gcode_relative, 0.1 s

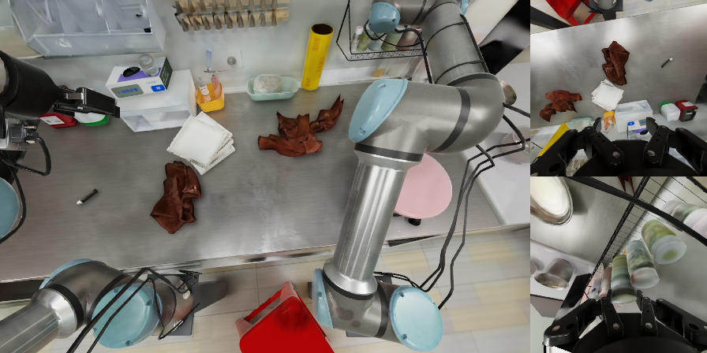R 917 -475 299, 40 -57 -72, 81 59 -2, 50. L 376 357 415, 47 -1 -88, 3 100 1, 87. Camera 77 10 746, 43 1 -90, 1 -100 0

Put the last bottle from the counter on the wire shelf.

T1 G91 G1 X-0.6 Y0.1 Z0.4 A0.0 B0.0 C0.0 S65.4
T2 G91 G1 X0.0 Y0.0 Z0.0 A0.0 B0.0 C0.0 S87.3
